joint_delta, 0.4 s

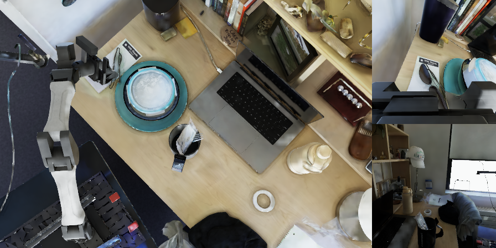R joints 57 148 125 -35 47 21, 402 413 30, 81 -9 -58, 18 -90 39, 63. Camera 366 -99 1454, 10 13 -99, 80 -60 0

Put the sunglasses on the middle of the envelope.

R501449551405498496501
